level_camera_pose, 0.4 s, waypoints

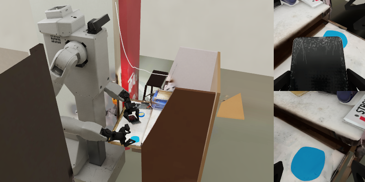R -38 1305 1324, 80 46 40, 38 13 -92, 89. L -23 1298 1501, 34 46 -82, -92 -4 -40, 73. Camera 1370, 0 56 83, 100 0 0
R490826581580546540538513408089 L494824625534546418408496460073

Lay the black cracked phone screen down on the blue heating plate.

R491816597576516563557530424090 L497807632541504409410485459056
